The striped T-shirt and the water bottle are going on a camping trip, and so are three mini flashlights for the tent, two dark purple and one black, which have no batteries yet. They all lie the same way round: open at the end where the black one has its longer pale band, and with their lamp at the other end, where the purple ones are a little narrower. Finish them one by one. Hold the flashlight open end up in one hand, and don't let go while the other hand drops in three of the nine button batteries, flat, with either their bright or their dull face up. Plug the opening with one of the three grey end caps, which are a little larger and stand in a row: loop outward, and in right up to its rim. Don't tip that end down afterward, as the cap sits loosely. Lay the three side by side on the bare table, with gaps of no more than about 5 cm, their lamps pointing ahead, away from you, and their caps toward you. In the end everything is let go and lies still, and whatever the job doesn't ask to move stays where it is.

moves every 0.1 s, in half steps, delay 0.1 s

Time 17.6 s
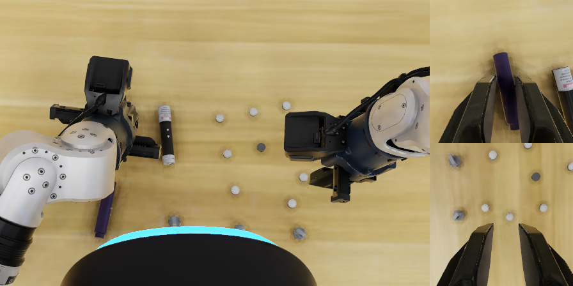C573 R527701306462593500507502600020e573631282 L480711325509582557599499487013e449676267

L496504499500498502487
L496504499500498502487
L498504498498500502487
L498504498
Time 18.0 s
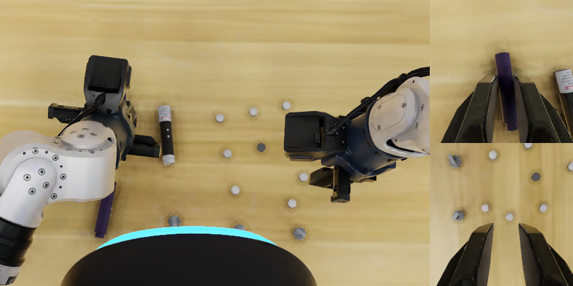C573 R527701306462593500507502600020e573631282 L480711325508582557599499488013e449676267

L498504498
L499496496498508500490
L500486492498516500490
L502486490498530500490
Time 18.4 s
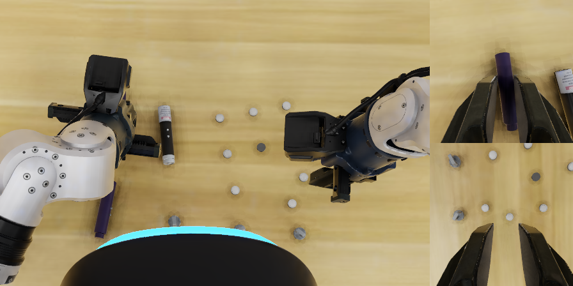C573 R527701306462593500507502600020e573631282 L479711325508583556599501484013e448675267

L509488494500540498490
L513490496503546496490
L511494494502546498490
L509494494502546498490
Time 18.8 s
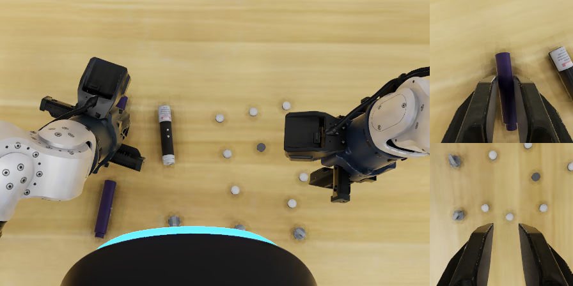C573 R527701306462593500507502600020e573631282 L479710322522583551592500460013e441671269

L511492494502546498490
L511492496503546496490
L507494495502544498490
L507494495502544498490
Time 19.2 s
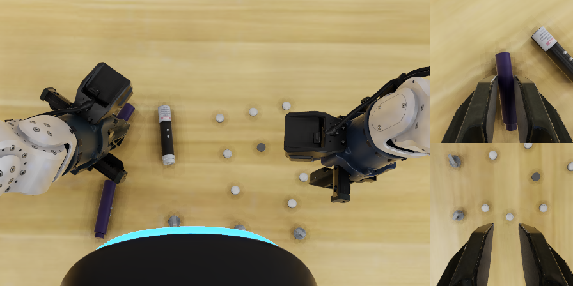C573 R527701306462593500507502600020e573631282 L481710320536583542577499436013e435664271

L507494497502544498490
L505494497502544498490
L505496497503546496490
L502496498504546499490
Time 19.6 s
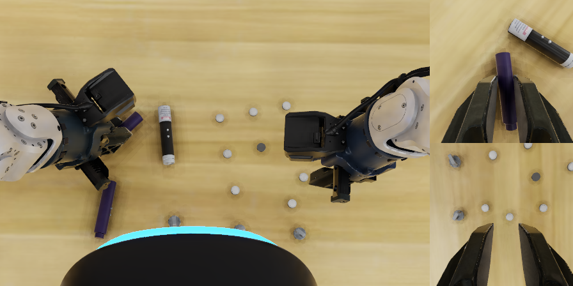C573 R527701306462593500507502600020e573631282 L482710318547583530557498418013e432658274

L500496500504544499490
L500494498504544499490
L500494498504544499490
L500494502504544499490
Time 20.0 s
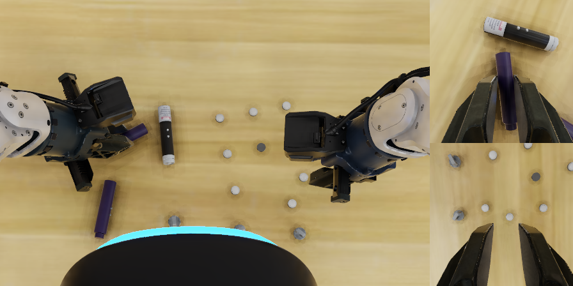C573 R527701306462593500507502600020e573631282 L482711315555582514528497404013e431654277

L499494504504544499490
L499498504504534499490
L499504504504522499490
L499504506504510501490
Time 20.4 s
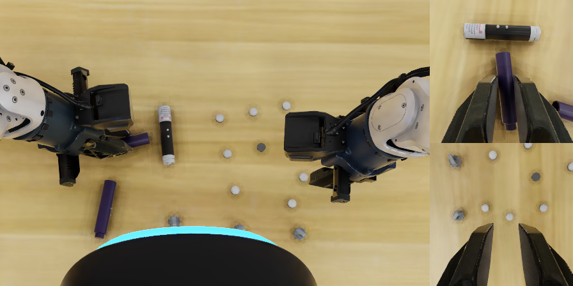C573 R527701306462593500507502600020e573631282 L483711314558582504510498401013e432654278

L496502507
L495502507
L495502505502498502514
L495502505502498502509
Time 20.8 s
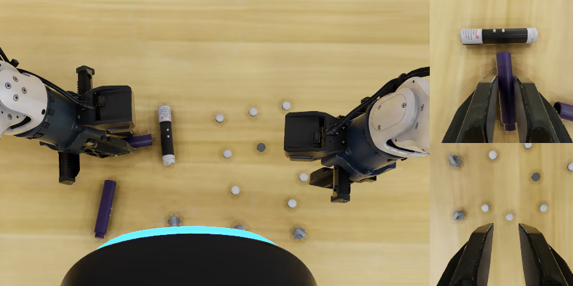C573 R527701306462593500507502600020e573631282 L483711314558581503507499400014e432654279

L495500505502498502506
L496496509
L496496509
L496496509
L496496509501498515500
L496496507498498528500
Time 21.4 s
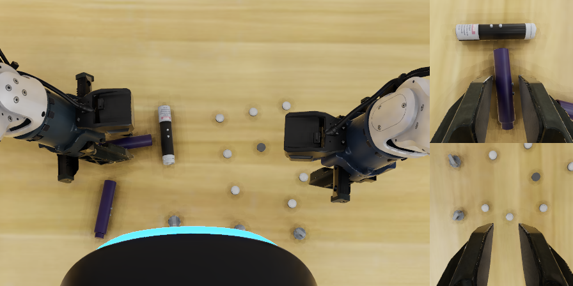C573 R527701306462593500507502600020e573631282 L482712315555583504509499400021e433653280

L498498500497500536500
L501500494495502538500
L497502495494500540500
L499500496496500540500
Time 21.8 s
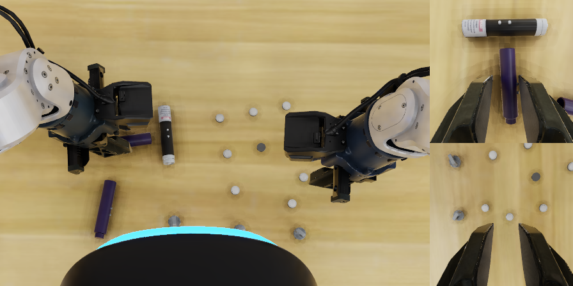C573 R527701306462593500507502600020e573631282 L482711316535594503508500400021e437651286

L495502497496500540500
L493504496496500542500
L490504498496500542500
L490504498494498542500
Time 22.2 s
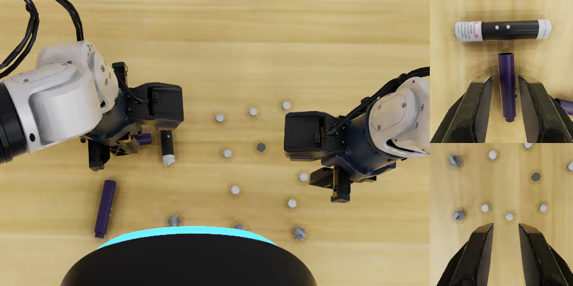C573 R527701306462593500507502600020e573631282 L482712315512599501507500400021e445649292

L488502500496498528500
L490502500499498514500
L492500500
hold
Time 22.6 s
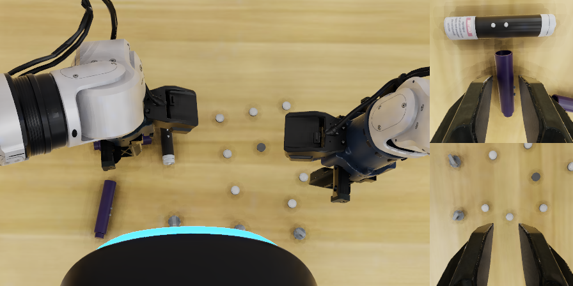C573 R527701306462593500507502600020e573631282 L481712315501600499508499400021e451648295

hold
hold
L504498503
L507496504
L507496504500500500479
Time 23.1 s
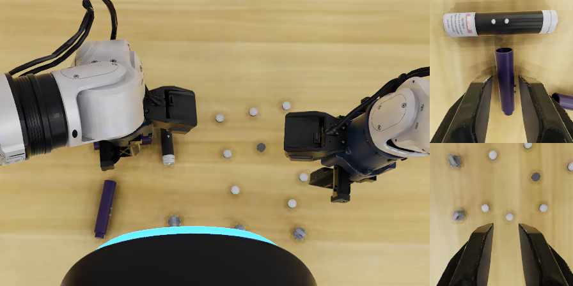C573 R527701306462593500507502600020e573631282 L481712315500600500508500400021e451648295

L505496503500500500478
L504498503500500500488
L504498501500500498488
L504498501500500498488
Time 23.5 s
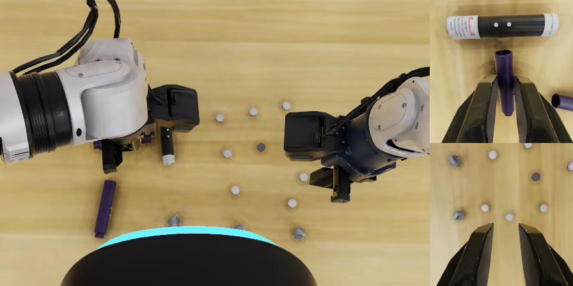C573 R527701306462593500507502600020e573631282 L481712315499600500508500400013e451647295

L504498501
L504498501
L504476501
L504456501
L505454497500498488490
L506464491500496478490
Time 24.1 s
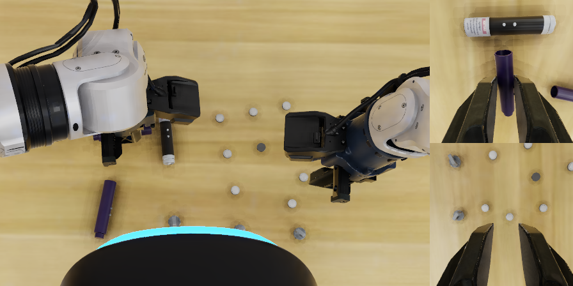C573 R527701306462593500507502600020e573631282 L481706316503600501509501400013e448646294

L507478493505496466490
L517484495508498459490
L521488498509500453490
L520484502511498453490
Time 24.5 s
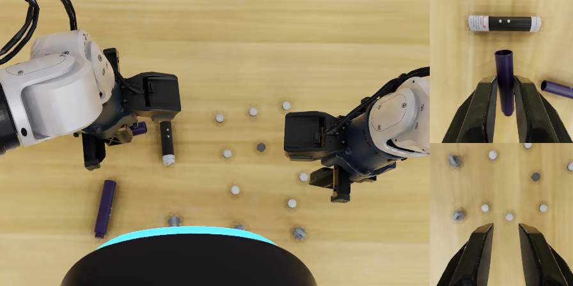C573 R527701306462593500507502600020e573631282 L481705315521598504513501401013e440647290

L520482504511498453490
L522480502512498451490
L520480504512498451490
L520480502512498451490
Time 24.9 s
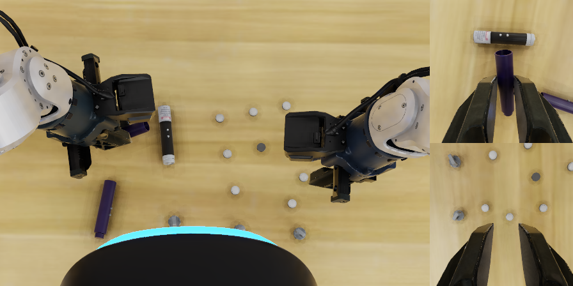C573 R527701306462593500507502600020e573631282 L483703314546588510517502401013e432650281

L520480504513498454490
L513482507513496454490
L511480506513496454490
L509478506511494453490
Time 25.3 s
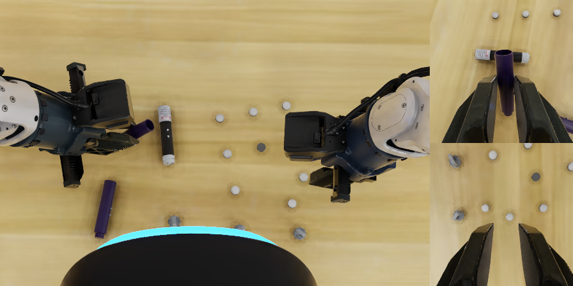C573 R527701306462593500507502600020e573631282 L485702314567573516519503402013e428653273

L509478506511494453490
L509478506511494453490
L507480505511494453490
L507480504511496453490
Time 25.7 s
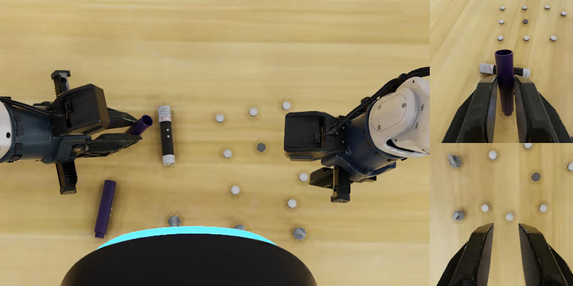C573 R527701306462593500507502600020e573632282 L487700315583552522524503403013e428658267

R500512500 L505480503511494453490
R500526502 L504480501511494455490
R500524502 L500484502508494469490
R504522503 L498488502507496475490
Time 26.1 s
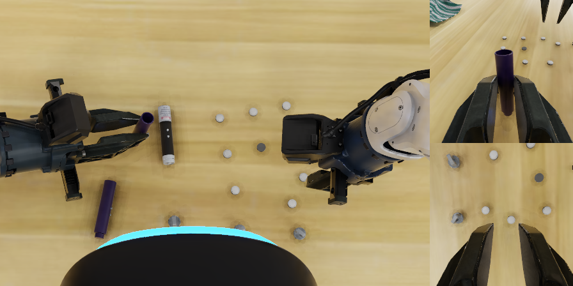C573 R526704306462592500507503600020e572633282 L488698315592529527527503404013e431664264

R502520502 L500490500505496475490
R502522500 L500490498503496474490
R502520502 L496492499502496478490
R504520503 L498492500503496476490
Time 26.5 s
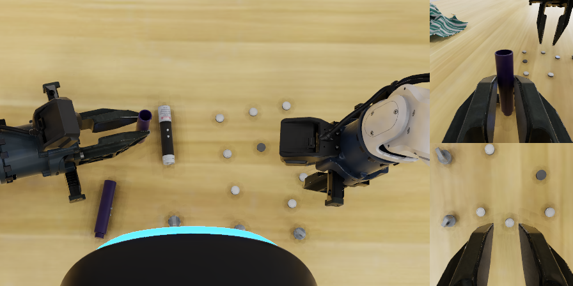C573 R526707306462592500507503600020e571635283 L488696315594517528529502404013e434667264

R502520500 L498492500503496474490
R502520500 L496492499505494473490
R502514500 L494494499504494478490
R504508501 L495498497502496488490
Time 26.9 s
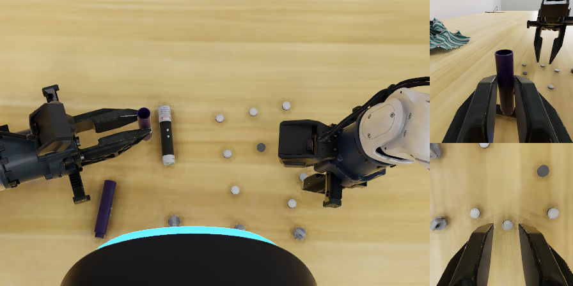C573 R526710307462592500507503600020e571637284 L489695315595502531531500405012e438671264

R504504499 L495498497
R503504496 L497498495
R503504496 L498500498
R503504496 L498500498
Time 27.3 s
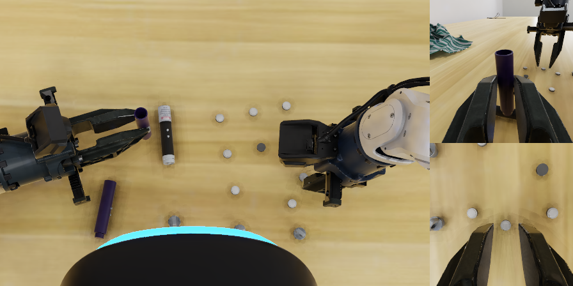C573 R526710307462592500507503600020e571637284 L489695315595501531531500405012e439671264

hold
hold
hold
hold
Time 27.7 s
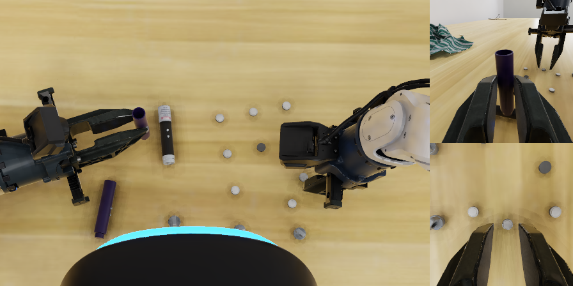C573 R527711306462593500507503600020e571637284 L488694315595500532532500405012e439671264

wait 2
R500502500
R500504500
R500506500
R498504502
R500500500
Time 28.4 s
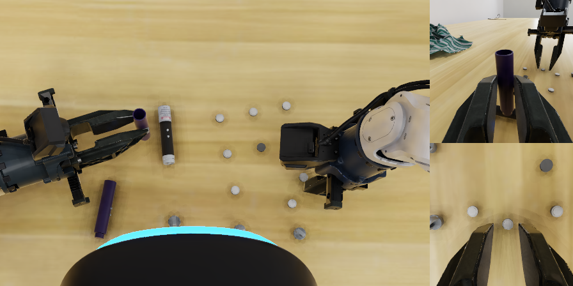C573 R527711307462592500507502600020e571638284 L488695315595500531531500405012e439671264

R500500500
hold
hold
R500500500500500500486
R500500500500500500486
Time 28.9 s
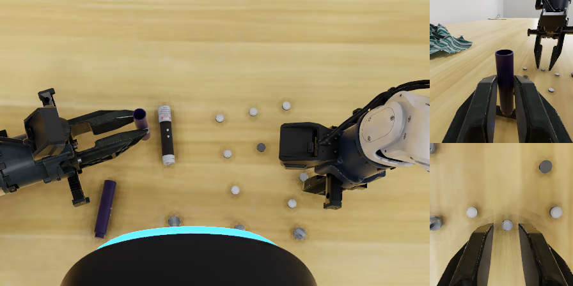C573 R527711307462592501507502600010e571638284 L488695315595500531531500405012e439671264

R500500500500500500493
hold
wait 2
R496482501
R492464500
